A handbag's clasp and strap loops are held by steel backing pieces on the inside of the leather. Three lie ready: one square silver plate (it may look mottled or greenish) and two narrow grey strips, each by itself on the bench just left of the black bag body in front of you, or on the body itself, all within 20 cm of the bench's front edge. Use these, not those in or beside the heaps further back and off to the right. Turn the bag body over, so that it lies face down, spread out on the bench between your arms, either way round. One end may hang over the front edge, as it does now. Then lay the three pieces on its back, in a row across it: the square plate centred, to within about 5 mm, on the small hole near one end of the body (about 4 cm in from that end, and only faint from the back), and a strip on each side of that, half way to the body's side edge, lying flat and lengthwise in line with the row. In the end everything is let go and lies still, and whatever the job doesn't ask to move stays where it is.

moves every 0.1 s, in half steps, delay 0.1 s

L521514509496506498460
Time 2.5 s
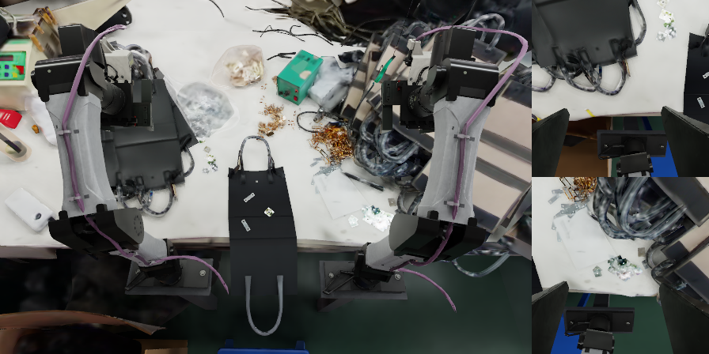C562 R577652362501588547600499499087 L422652363498589546600502502087

L541530519494510498460
L579556535488518497467
L601572545484522495487
L617584538480524495493
L622588528480524497500
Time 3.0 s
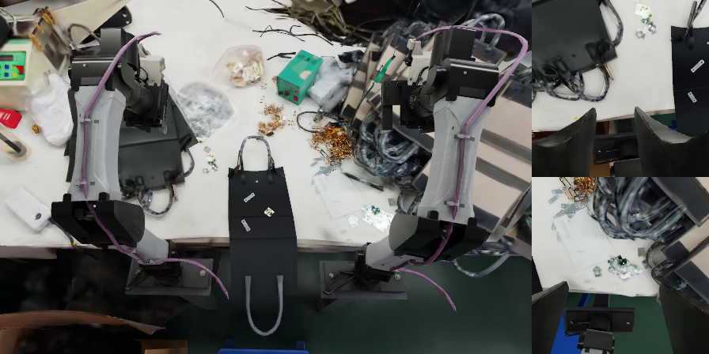C562 R577652362501588547600499499087 L436662368506592539599498488036

L627588512480524501500
L628588501482522501500
L625590486482522505500
L623590474482520507500
L617590458483520509500
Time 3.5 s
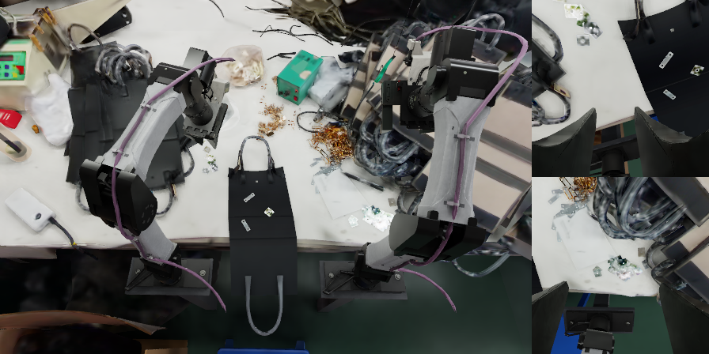C562 R577652362501588547600499499087 L465681368513597522594495466036

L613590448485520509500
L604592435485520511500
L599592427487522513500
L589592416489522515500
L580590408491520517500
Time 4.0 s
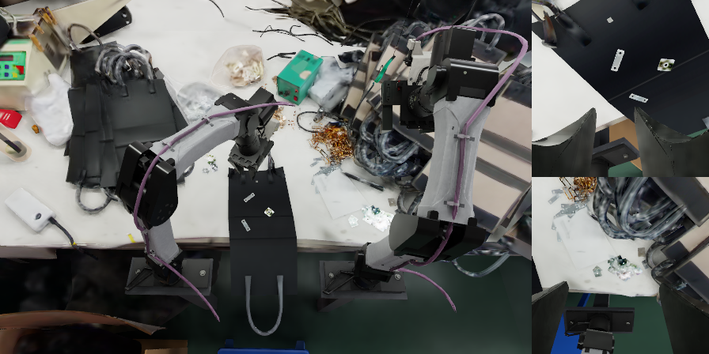C562 R577652362501588547600499499087 L489701354510599507585495448036

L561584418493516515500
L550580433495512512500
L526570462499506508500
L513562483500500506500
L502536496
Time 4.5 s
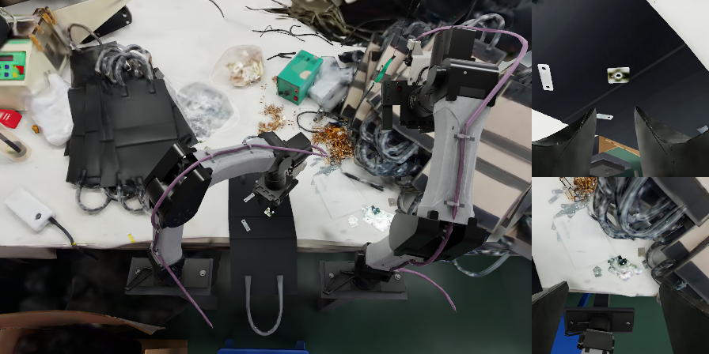C562 R577652362501588547600499499087 L500718339503600500578498437036

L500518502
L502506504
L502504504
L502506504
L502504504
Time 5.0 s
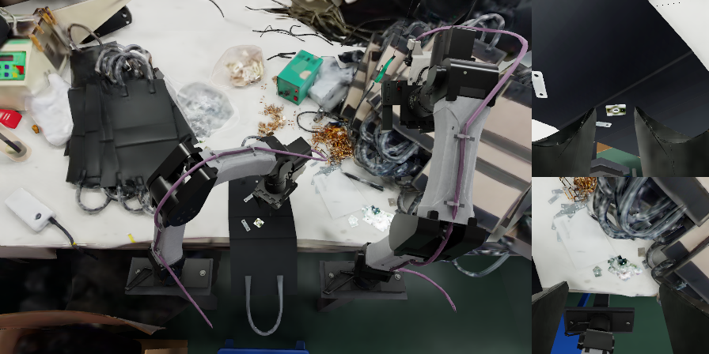C562 R577652362501588547600499499087 L500721339502600499579498438036

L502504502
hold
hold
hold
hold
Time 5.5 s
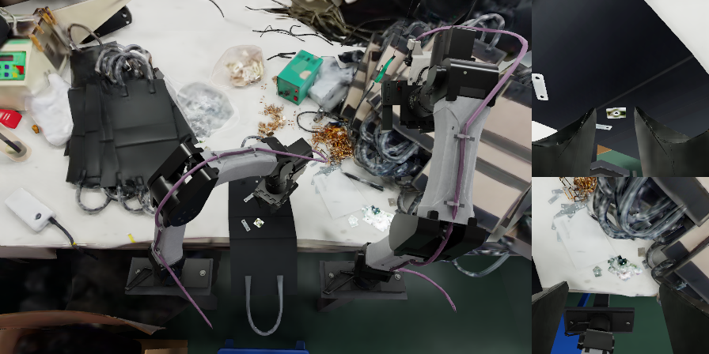C562 R577652362501588547600499499087 L500721339501600501579500438036

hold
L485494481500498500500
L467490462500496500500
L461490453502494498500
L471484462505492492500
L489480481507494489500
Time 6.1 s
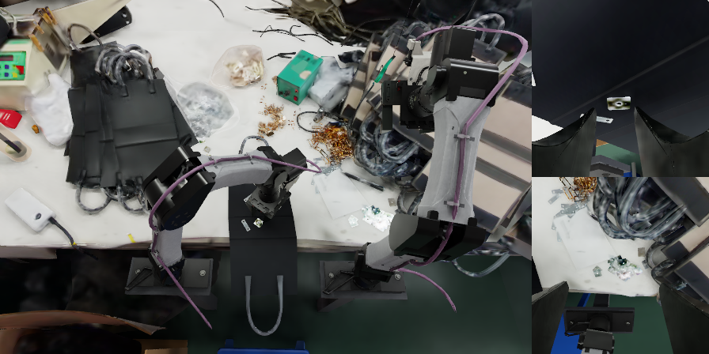C562 R577652362501588547600499499087 L494724332498600499580501440036

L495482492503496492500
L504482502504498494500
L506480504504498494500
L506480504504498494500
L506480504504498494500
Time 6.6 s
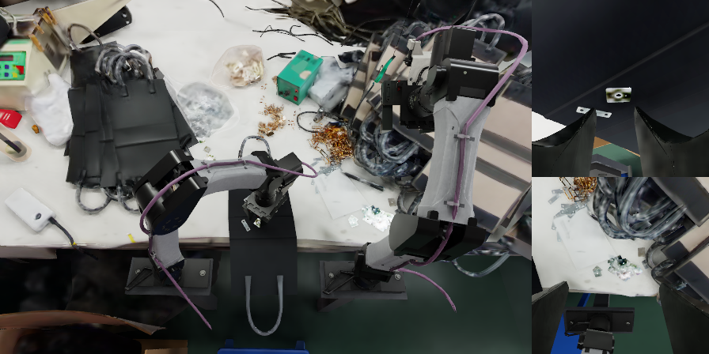C562 R577652362501588547600499499087 L493724330499600499581501441036

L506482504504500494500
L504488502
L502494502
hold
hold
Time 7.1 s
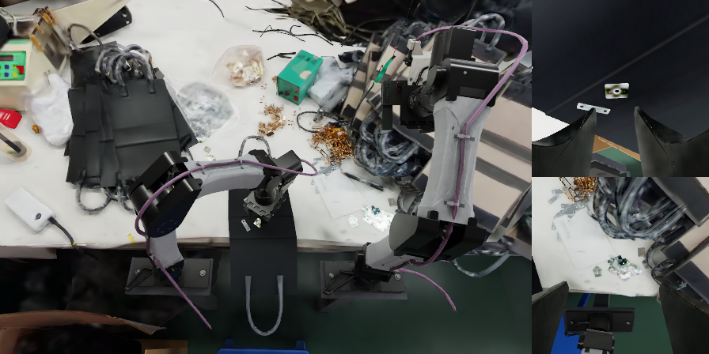C562 R577652362501588547600499499087 L494722331501600501581500442036

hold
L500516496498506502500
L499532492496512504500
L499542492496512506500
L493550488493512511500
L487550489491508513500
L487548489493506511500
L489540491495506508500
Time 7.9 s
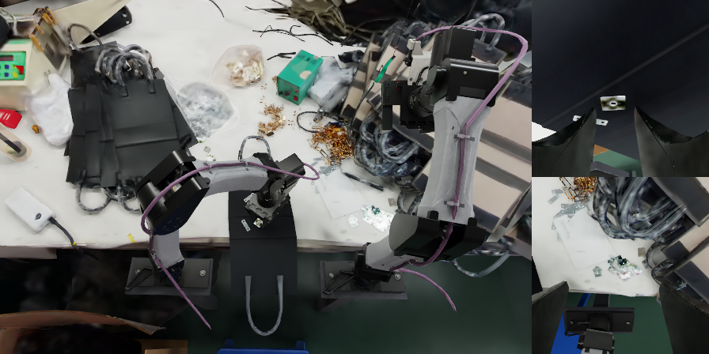C562 R577652362501588547600499499087 L495725331501600501579500439036

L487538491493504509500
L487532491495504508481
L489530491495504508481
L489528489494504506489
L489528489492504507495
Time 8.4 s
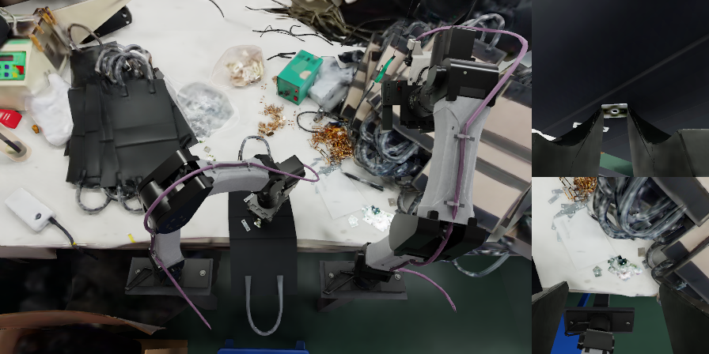C562 R577652362501588547600499499087 L495727331500600501579501438022

L489502489492504507495
L491474489492504507495
L469440510494494506505
L460410539500484498500
L435420577507470489500
L412444600511462485500
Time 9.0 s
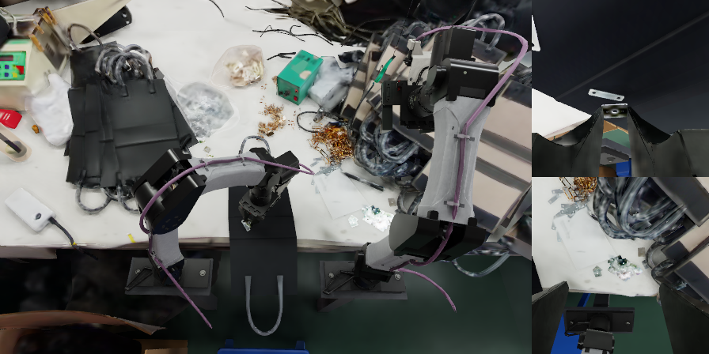C562 R577652362501588547600499499087 L487720331493600495582503442022

L390476600507458491500
L376498589502460498500
L392528563498470500500
L417548550500478498500
L453560523498492500500
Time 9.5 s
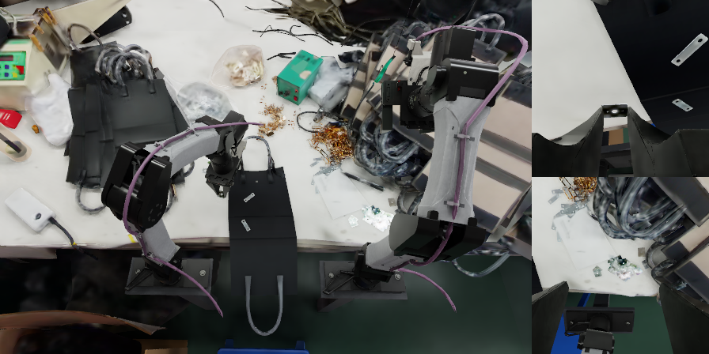C562 R577652362501588547600499499087 L466717351499600500596501471022

L474566502492498503500
L487548491492502503500
L489526493492502501500
L492512497
L492510499
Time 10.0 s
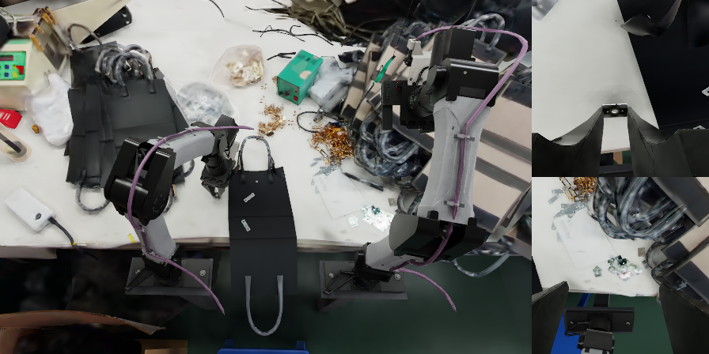C562 R577652362501588547600499499087 L462725353499600500596501473022

L492510499
L492510499
L496510498
L498506498
hold
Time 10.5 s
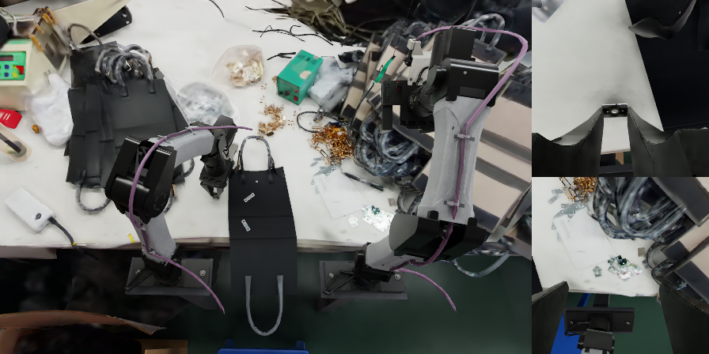C562 R577652362501588547600499499087 L461726353499600499596501473022

hold
hold
hold
L500508498498500502500
L500516500496500502500
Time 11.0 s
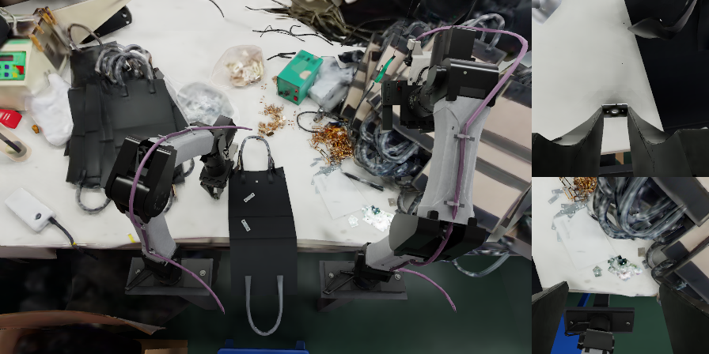C562 R577652362501588547600499499087 L461726353499600498596500473022

L500514500496500502514
L500506500498500502513
L502498502500500502509
hold
L502498504
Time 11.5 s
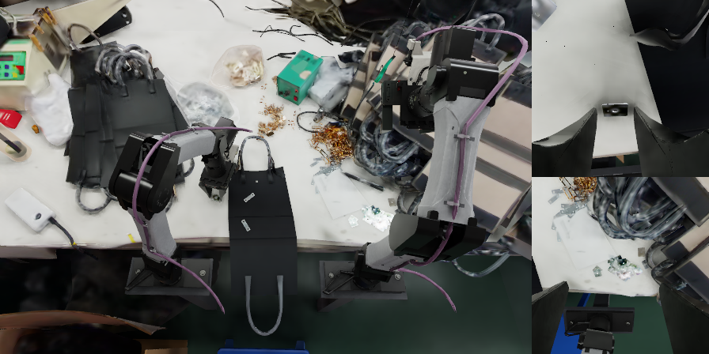C562 R577652362501588547600499499087 L461728352498600496596501473034

L502498502
L502476504
L502454504
L527428488504476498500
L554410474512454493500
L588422444518420493492
L615444420521392491492
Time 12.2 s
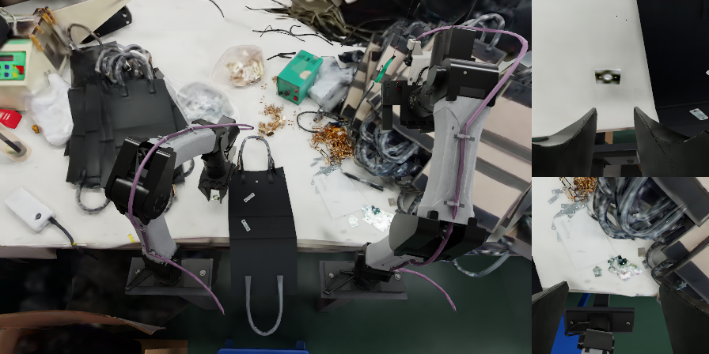C562 R577652362501588547600499499087 L463720347497600492599502484033

L612480402513382491500
L600504401507380491500
L570522439506404494500
L544530467506428494500
L519520491504454496500
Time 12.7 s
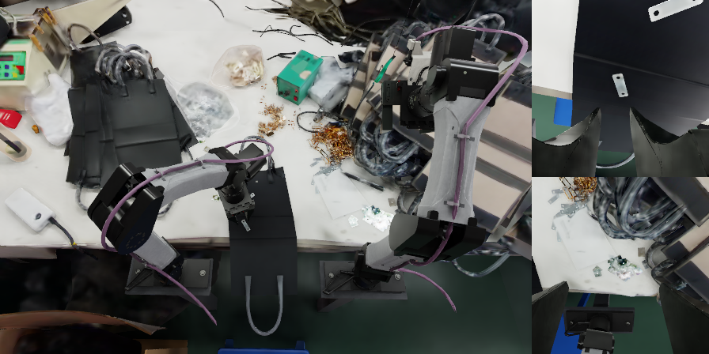C562 R577652362501588547600499499087 L482720329501600500592499539027

L506506496502474498500
L504496500504486498500
L504496498504494500500
L502496498
L502496498
